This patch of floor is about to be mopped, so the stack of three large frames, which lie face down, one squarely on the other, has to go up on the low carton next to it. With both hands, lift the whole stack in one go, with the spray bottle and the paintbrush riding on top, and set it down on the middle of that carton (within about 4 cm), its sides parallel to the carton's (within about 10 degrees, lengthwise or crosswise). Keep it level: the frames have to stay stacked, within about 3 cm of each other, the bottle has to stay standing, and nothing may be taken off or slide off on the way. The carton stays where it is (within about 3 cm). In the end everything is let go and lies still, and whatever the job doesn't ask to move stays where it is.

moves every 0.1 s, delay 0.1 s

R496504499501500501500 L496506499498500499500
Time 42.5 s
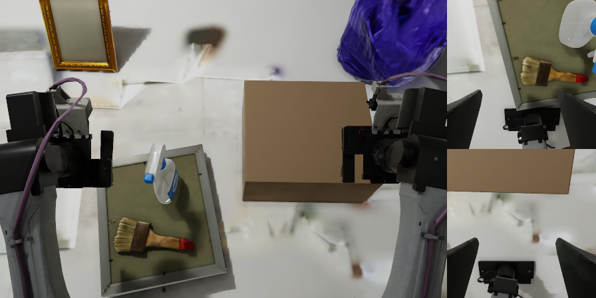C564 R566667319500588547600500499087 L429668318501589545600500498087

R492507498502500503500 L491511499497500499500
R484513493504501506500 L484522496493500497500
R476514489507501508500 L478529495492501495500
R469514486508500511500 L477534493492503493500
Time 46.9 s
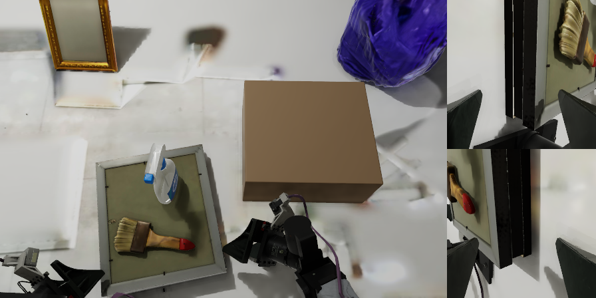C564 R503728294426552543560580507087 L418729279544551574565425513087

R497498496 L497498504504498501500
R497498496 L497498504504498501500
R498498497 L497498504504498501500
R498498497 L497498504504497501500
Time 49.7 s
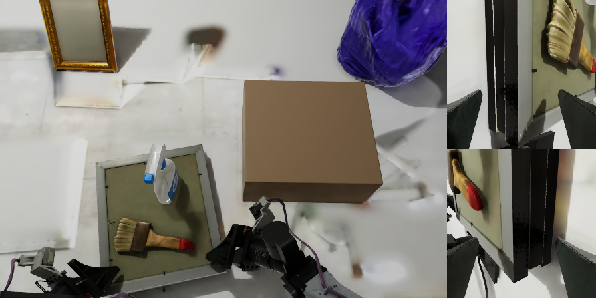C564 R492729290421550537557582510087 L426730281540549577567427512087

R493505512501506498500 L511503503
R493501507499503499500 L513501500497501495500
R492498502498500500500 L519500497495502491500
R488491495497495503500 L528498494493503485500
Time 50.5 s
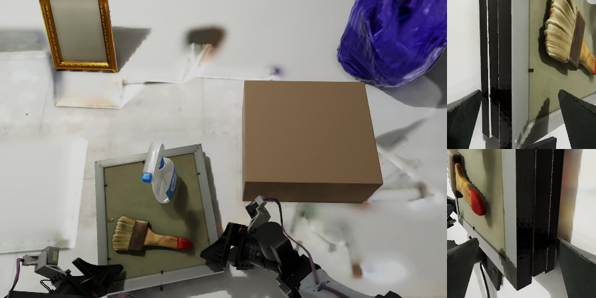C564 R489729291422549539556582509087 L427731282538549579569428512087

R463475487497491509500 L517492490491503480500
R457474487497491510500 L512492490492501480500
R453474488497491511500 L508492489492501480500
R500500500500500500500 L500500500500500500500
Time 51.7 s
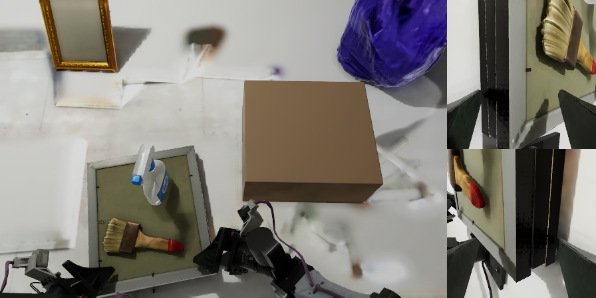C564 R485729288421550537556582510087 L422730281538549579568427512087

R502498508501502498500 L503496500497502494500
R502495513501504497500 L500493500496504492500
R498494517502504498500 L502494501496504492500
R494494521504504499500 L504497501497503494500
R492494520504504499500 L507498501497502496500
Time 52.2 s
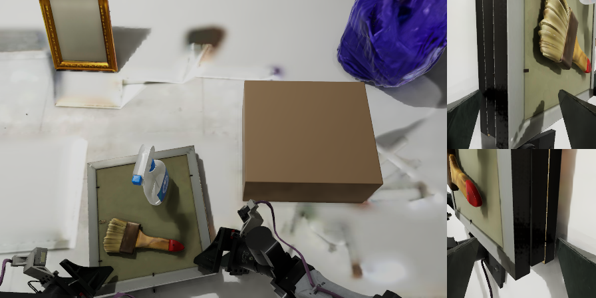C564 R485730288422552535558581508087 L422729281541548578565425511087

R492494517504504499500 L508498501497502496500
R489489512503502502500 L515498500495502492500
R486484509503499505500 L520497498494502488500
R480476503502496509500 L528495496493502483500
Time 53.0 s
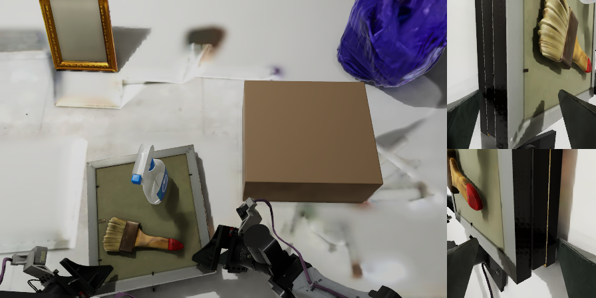C564 R485730289423552536558581508087 L422729281541548578565425511087

R458464495501492513500 L518493491491502479500
R453463495500491513500 L514493489491502479500
R450463495500490513500 L511493487491501479500
R446463496499489514500 L509494485491500480500
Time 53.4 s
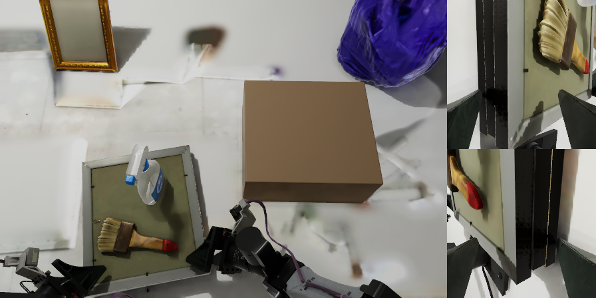C564 R480730289423552536559580509087 L417729281541546579564424512087

R444463497499488514500 L508494484491500481500
R444463498499486513500 L508495485491499480500
R444464499499484513500 L509495486491498480500
R444464501498480514500 L509496487491497480500
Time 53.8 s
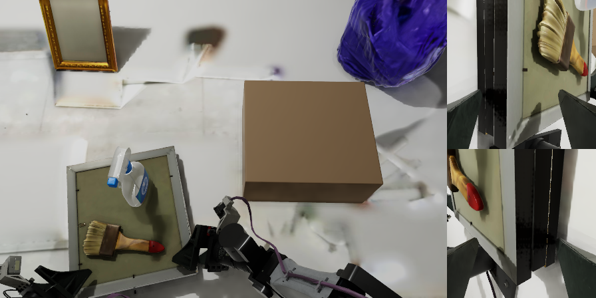C564 R472730289421553531558581511087 L409728279535545582563424515087

R445465500498477514500 L510496487492496480500
R454465497498479514500 L518497490492498479500
R500500500500500500500 L500500500500500500500
R500500500500500500500 L500500500500500500500
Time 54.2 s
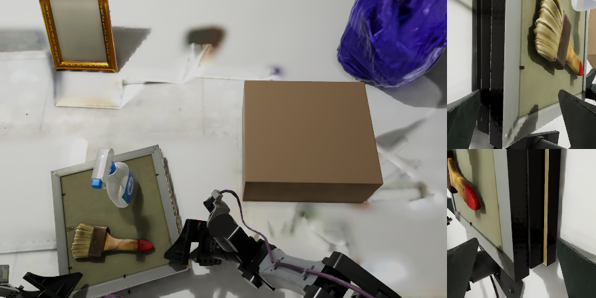C564 R467730292420554526558581512087 L405728277530544584560422519087

R508498495 L506500499499501497500
R507498497 L506500499499502497500
R503498501 L507500500499502497500
R501498503 L507500500499502497500
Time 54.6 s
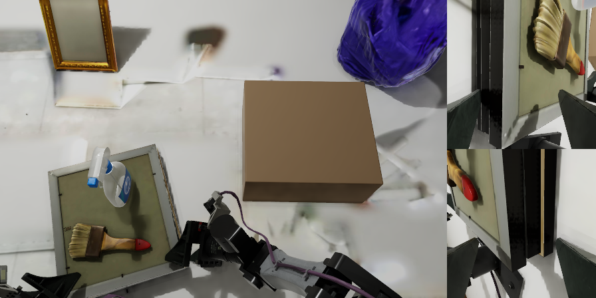C564 R468730290419553525557581511087 L405728277529544585561423519087

R501498503 L507500500499502497500
R498494510503500500500 L503501502497505498500
R495489517504499500500 L498502505496508499500
R492490526503498500500 L497503510493511500500
R488490535504498501500 L496504514490511501500
R487494532503498501500 L499504512490508501500
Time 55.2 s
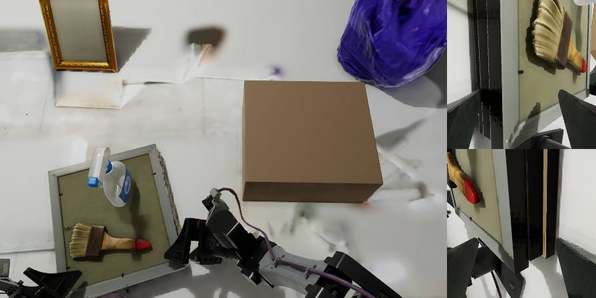C564 R467729292420554524558581512087 L405729279535547581563424517087

R488498521503498500500 L502502508492504500500
R489498512502498501500 L504499504494502499500
R488497510 L506498503496501499500
R487493507502498502500 L508498502497500497500
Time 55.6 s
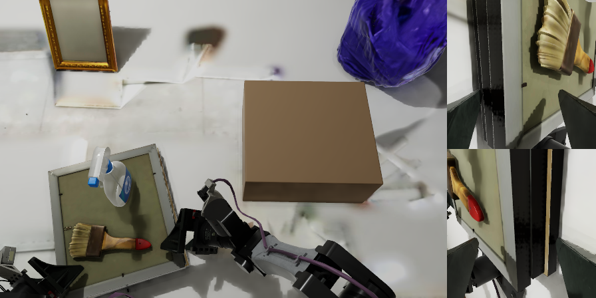C564 R465729297420555523558580512087 L404730281538552576565426518087

R487489506502497504500 L511497502497500495500
R483482500501495507500 L517496502496500490500
R478475494500492510500 L523495503495500485500
R476474495500490510500 L522494502496499485500
R474473495500489510500 L521494502496498485500
R471473497499487510500 L518494501496497485500
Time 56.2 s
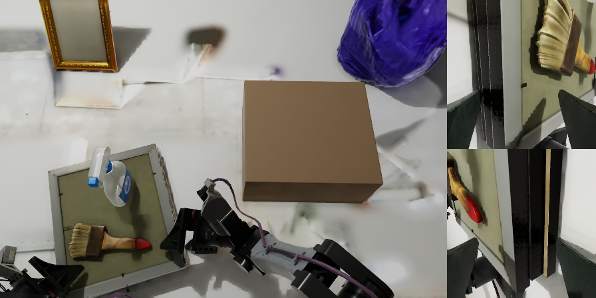C564 R465730297420555522559580512087 L405730281538553576566427518087

R469473498499485510500 L516494499496495485500
R465473499499483511500 L514494498496493485500
R464473498499482511500 L513494496496492484500
R463474498499482511500 L513494495496491484500
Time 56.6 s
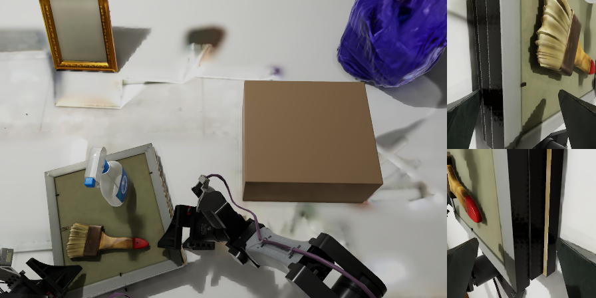C564 R463730298419556516559580514087 L403730281534552578566427520087

R463474496499481511500 L514495495496491484500
R464474495499481511500 L515495495496492484500
R466474493499482511500 L515495496496493483500
R468474492499483511500 L516495497496494484500
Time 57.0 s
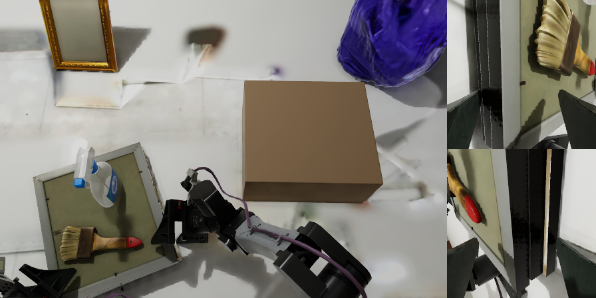C564 R459730300418557508557580517087 L400730278528552581565428524087

R469474491499483511500 L517495497496494483500
R468474491499483511500 L517495497496494483500
R470474490499484511500 L518496498496495483500
R471474490499485511500 L519496499496496483500
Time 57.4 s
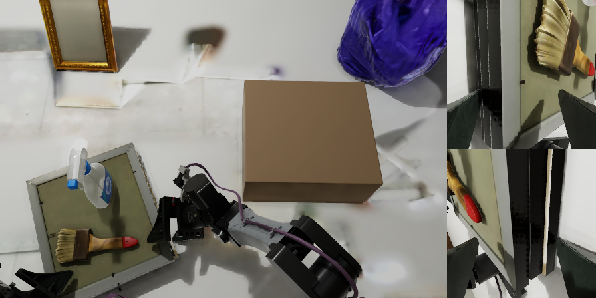C564 R456730301418557502557580520087 L399729277524551582563428527087

R472474489499486511500 L520496499496496483500
R473474489499487511500 L520496500496496483500
R475474488499488511500 L521496501496497483500
R475474488499489511500 L521496501496498483500
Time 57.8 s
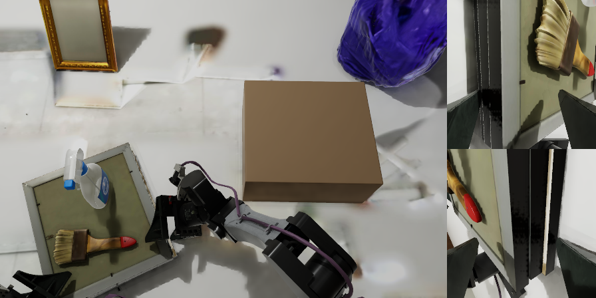C564 R455730301418558500556580522087 L398729276522551583563427528087

R476474488499489511500 L521496501496498484500
R476474488499489511500 L521496501496498484500
R476474488499489511500 L521496501496498484500
R476474488499489511500 L520496501496498484500
R476474488499489511500 L521496501496498484500
R473471482497487513500 L524495502496499481500
R470467476496486514500 L527494503496499478500
R468462474496485515500 L527493505497499477500
R467456472496485516500 L527492506498499476500
R466451472496485516500 L526489507497498476500
R465446473495484516500 L525486508497498476500
R465441474493485515500 L524480510496498476500
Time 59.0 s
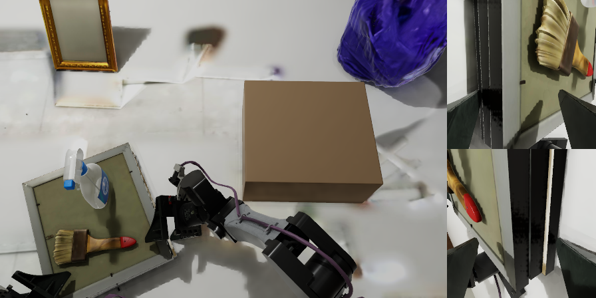C564 R455730301418558499556580522087 L398729276523551583561426529087

R465441474493485516500 L525481510496498476500
R466438475493485517500 L526479511495498476500
R466440474494485517500 L526480511495497477500
R467438474492485517500 L526478511495497477500
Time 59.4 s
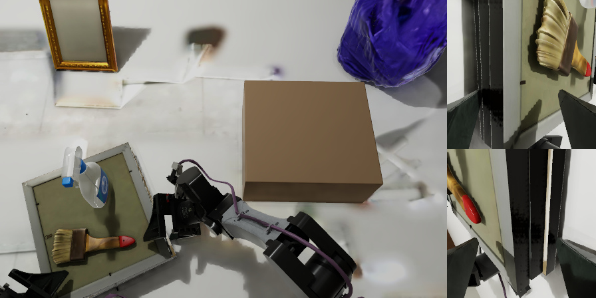C564 R454728301420560497559579519087 L397727277524552582560426530087

R467440474493485518500 L527479510496497477500
R468441474494485518500 L527481510497497477500
R468439474493485518500 L527479510496497477500
R469440474494485518500 L527479510496496477500
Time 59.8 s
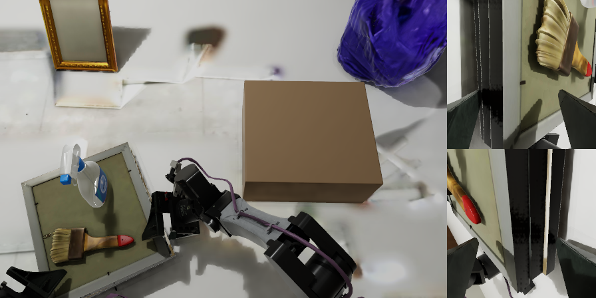C564 R454727302421561496560578517087 L397726277525554580559426532087

R471441470494485518500 L530481506496496477500
R474442466494485519500 L532482501497496477500
R477443462494485519500 L534483496497496477500
R479444457495485519500 L535484492498496478500
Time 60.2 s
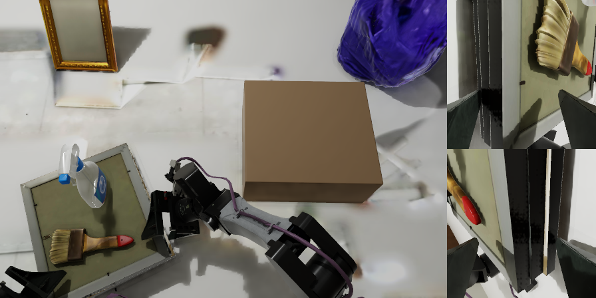C564 R454725301421562495560578516087 L397725275525556579558426534087

R482447454494485518500 L536486491498497479500
R482449452494485517500 L536489491498498480500
R480452455494485517500 L534491495498499481500
R479454459494485517500 L532491499499500482500
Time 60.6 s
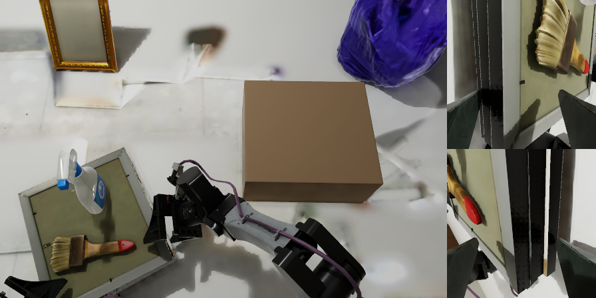C564 R456724298421561496559579517087 L400724270525556579555425536087

R478457462494486517500 L532493502499500482500
R479460464494486516500 L532493503499500481500
R479462464494486515500 L532494503499500481500
R479463464494486515500 L531494503498500481500
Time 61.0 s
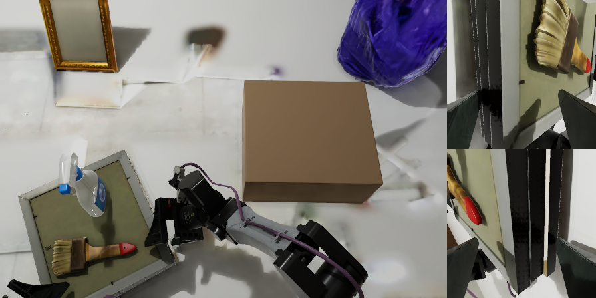C564 R456725297420560497559579518087 L401725269525556579557426535087

R479465465494486514500 L531494503498500480500
R479466465494486514500 L531494503498499480500
R479467466494486514500 L531494503499499480500
R479467466494486514500 L530493504499499480500
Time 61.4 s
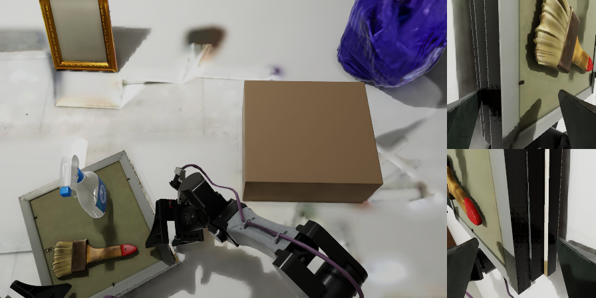C564 R457726297420560497559579519087 L401726269525557579559427534087

R479466466494486514500 L530493504498499480500
R479466466493486513500 L530493504498499480500
R479466466493486513500 L530493504498499480500
R479466466493486513500 L530493504498499480500
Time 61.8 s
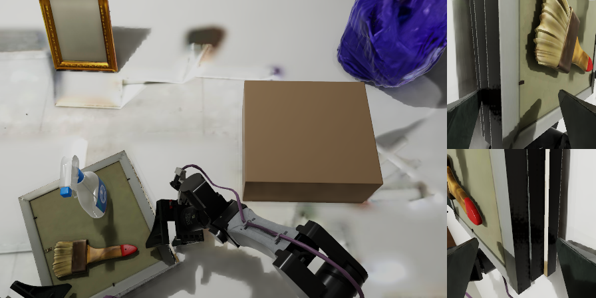C564 R457726297420560498558579519087 L401726269525556579559427534087

R479466466493486513500 L530493504498499480500
R479466466493486513500 L530493504498499480500
R479466466493486513500 L530493504498499480500
R485473475496490511500 L524495503499500485500
R491481484498494508500 L518498502499500490500
R499488493500497506500 L511499501499500495500
R507495502502500503500 L503501499499501500500
R511495505502501503500 L496500497502500494500
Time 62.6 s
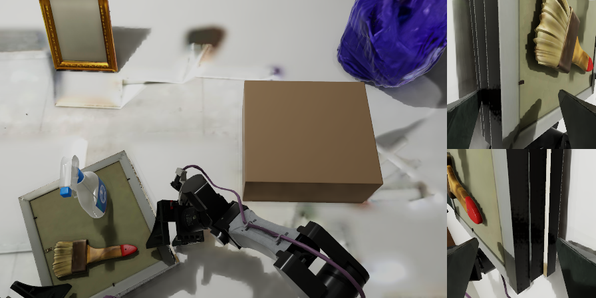C564 R457726297419558499557580520087 L401726269524556579559427534087

R514494509502502504500 L491499495504500486500
R509492514503505506500 L487499499506500483500
R505491516504507508500 L485500503506499486500
R502492514503508508500 L484499507506499489500
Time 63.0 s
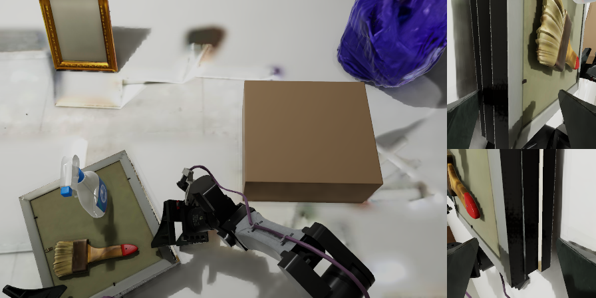C564 R459726298416555501554582520087 L400725268532547582547417530087

R503495513502509507500 L483499510507499490500
R501495519502512507500 L478500522506499493500
R500496525502515508500 L475502533504499497500
R500498526501516507500 L476501535503498498500
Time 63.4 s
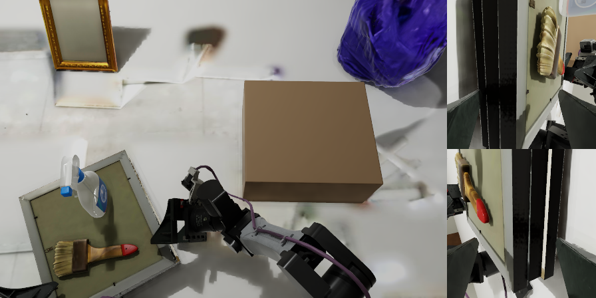C564 R458724300411545508546586521087 L396726272536538585536410524087

R501507526499515505500 L476502537502497498500
R501515525497513503500 L475503539501496498500
R502519523497511501500 L478503537500497497500
R503521518497509499500 L482502533500497496500
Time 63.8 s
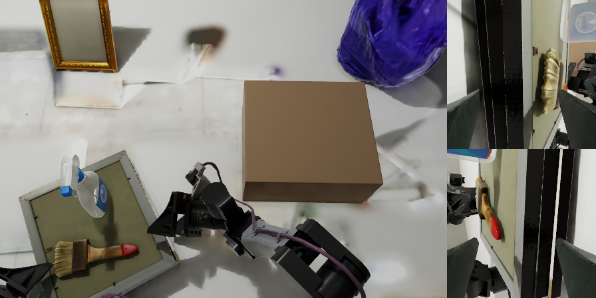C564 R456722305408536518539590518087 L390728283535537586538410522087

R502520514498507499500 L485505529499497496500
R501520511498506499500 L491506521499497496500
R501520508498505498500 L496505514499498495500
R499516506498504498500 L501504509499499496500
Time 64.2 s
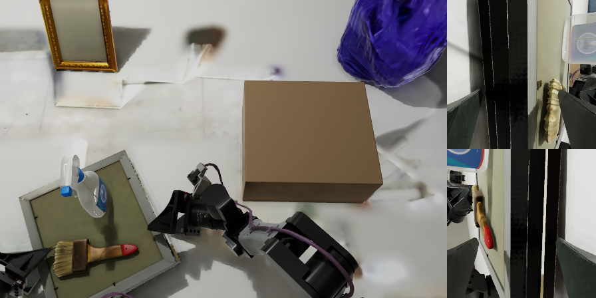C564 R455726307409535521538591516087 L386729290534537587537410523087

R497512505499504498500 L505505508
R495509504500504498500 L509504508
R492508503500503498500 L512504507
R489507501 L514504506498503499500
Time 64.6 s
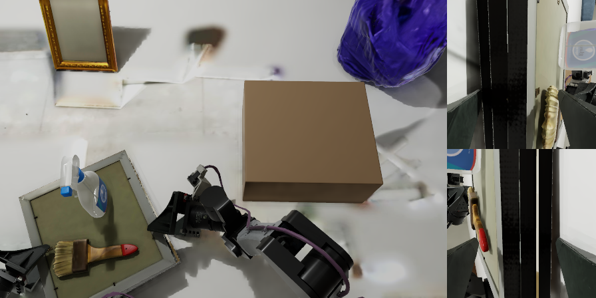C564 R455728307409536522539591514087 L387729292532534589533409523086

R488505501500502500500 L516504506497503499500
R487502501 L518504507497504498500
R487501502500501501500 L520504507496505496500
R489500504 L518504505496505495500
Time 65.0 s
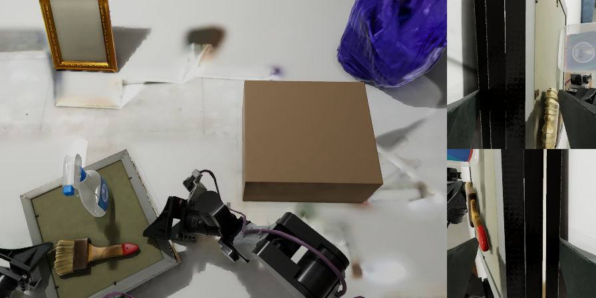C564 R453729304409537520540591513087 L388729294530533590535409522086

R488500504 L518504505496505495500
R488500503 L519504505496505495500
R489501504501501500490 L517506504496505495491
R491503504501501500490 L516508503496506494491
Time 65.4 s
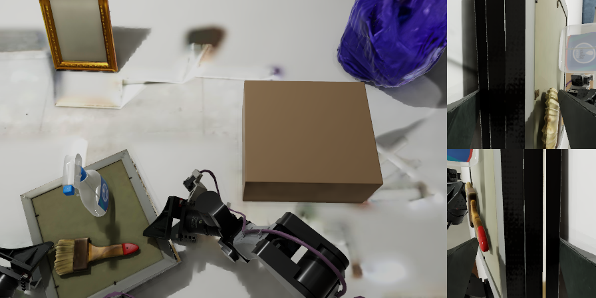C564 R453729304409537521540591513085 L388729294529534590536409522085

R492502505502500500480 L514509501496506493479
R494501506502500501485 L511508501496505492484
R494498506502500502484 L510505501497504492483
R495497506502500502487 L510503501497503492488
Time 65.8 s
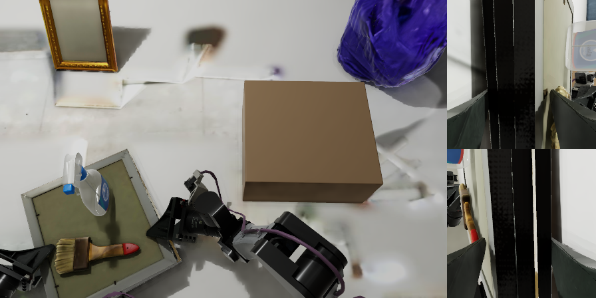C564 R453731305410539522542590512070 L388731294530535589538410522067

R495497506502500502487 L510502501497503493489
R495497506502500502487 L511502501497503493489
R494497506 L511502501497503493490
R494497506 L511502501497503493490
R494497506 L511502501497503493490
R494497506 L511502501497503493490
R494497506 L511502501497503493490
R494497506 L511502501497503493490
R493488507504499504490 L508497504500502493490
R491479507506499506490 L506492507502501493490
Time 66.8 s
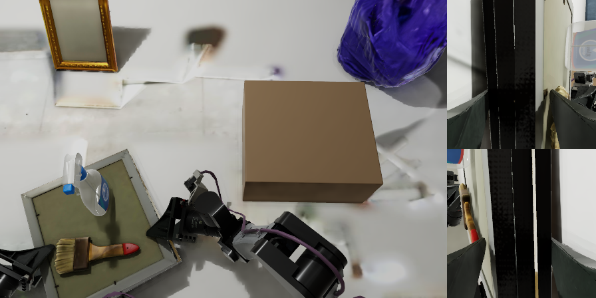C564 R453731305410539522542590512070 L388731294531535589537410522067

R490468509509499509490 L503483512506499495490
R489457511512498511490 L499474517510498496490
R491452514513499511490 L500468520511498497490
R492447515514499511490 L501464523512498498490
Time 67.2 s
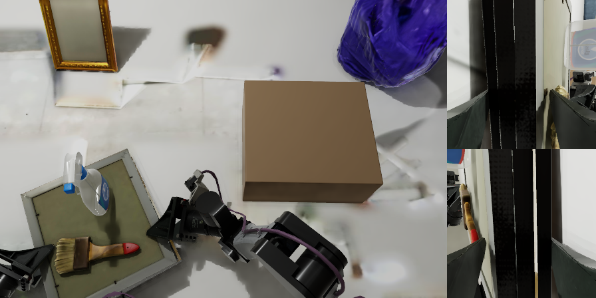C564 R453730305410538522541590512070 L388731294532534589536409521066

R493443516514499511490 L503460524512498498490
R494439516514498511490 L504455524511498499490
R493439515514497511490 L504455522510498500490
R492441514514497510490 L503458521510497499490
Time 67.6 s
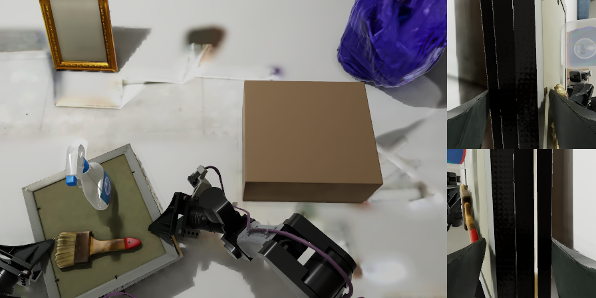C564 R455726307410537524541591512070 L389726297533530589536408518065

R490448512514496510490 L501465517509497499490
R488452511514496510490 L500469515509496499490
R487454511514496510490 L499471514510496499490
R487454511514496510490 L499471514510496499490
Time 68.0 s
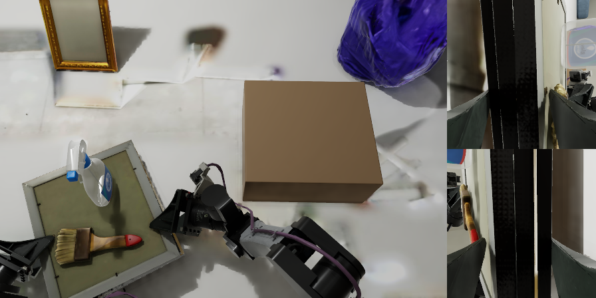C564 R456724308410537525541591512070 L390724298534530589536408518065

R487454511514496510490 L498472515510496499490
R487454511514496510490 L498472515510496499490
R487454511514496510490 L499471515510496499490
R487454511514496510490 L498471515510496499490
R488450512514495510490 L501467516510496499490
R490447512514495510490 L503463518511497498490
R495442512514495510490 L509454522511498498490
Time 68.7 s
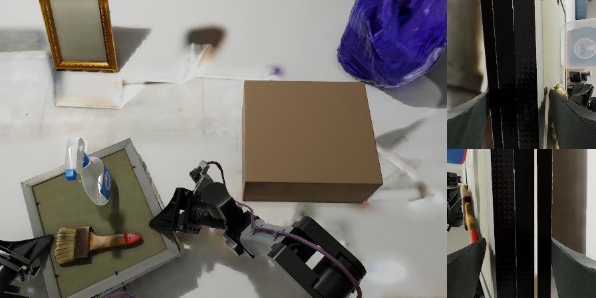C564 R456722309410535525540591514069 L390722298533529590536408517065

R500439511512495509490 L515449524511499499490
R506434513511494509490 L522440526511500500490
R510430514511494508490 L527434527512501499490
R516429513511494508490 L534431527512503499490
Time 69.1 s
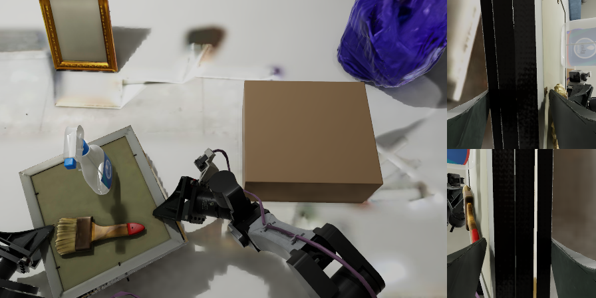C564 R460712314409533527538591517069 L394713303533527591535408514065

R520429511510495507490 L539431526512505498490
R525432509509495507490 L547433524511507498490
R529434507509496506490 L552435523511509498490
R529440505509497506490 L554441521510510497490
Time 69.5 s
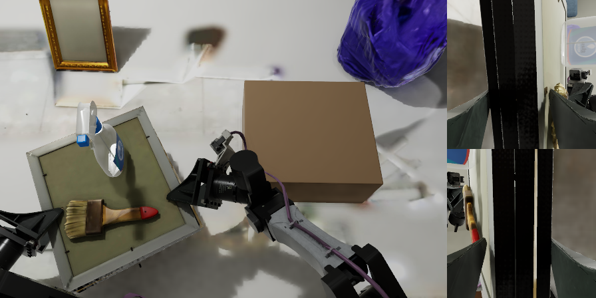C564 R470698319410533528538591517069 L404699309536526590536408512065

R527445504510497506490 L554447518509512497490
R520453502510496506490 L548454514508511497490
R521456502509496505490 L549459513507512498490
R524457502509497505490 L552461513506512498490
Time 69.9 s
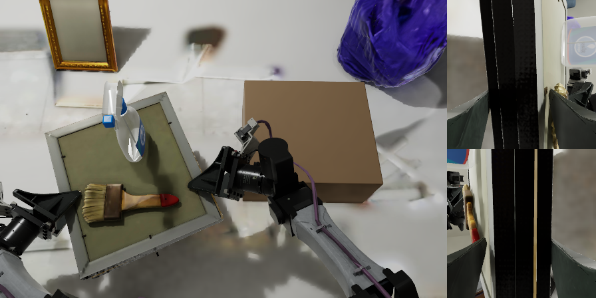C564 R482690322411532532538591515069 L416690315540526588538408510065

R520458500510496505490 L549463510506512498490
R522462501511496505490 L550466510507512499490
R525466502511495504490 L553471511507512499490
R524469500510495504490 L552474509506512499490
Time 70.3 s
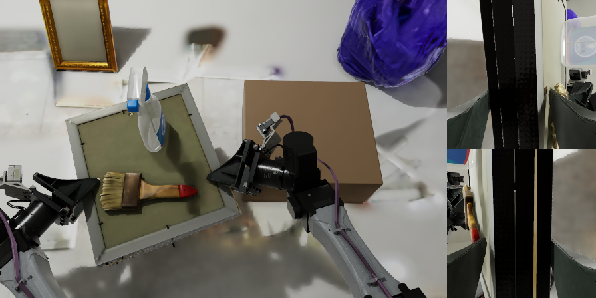C564 R493687325413532537539591513069 L427687321544527585538408510065

R525470500510494504490 L552475509506511500490
R526470501511494504490 L553474510507511500490
R526471500511493504490 L553473510508511501490
R526471500511493504490 L552473510508510501490
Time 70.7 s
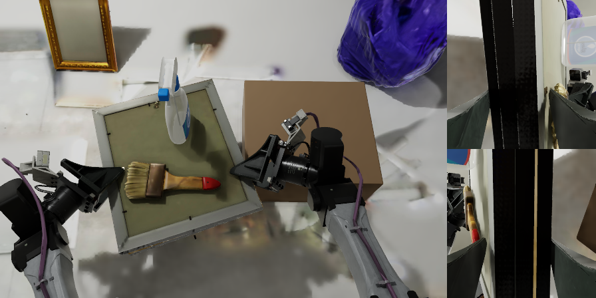C564 R508686328415533542540591509069 L441687328549529582538408510065

R526472500512493504490 L553472511509510501490
R526473500512493505490 L552472512510510501490
R526475501511492505490 L552472514510510501490
R525477502510492505490 L551474516509510501490
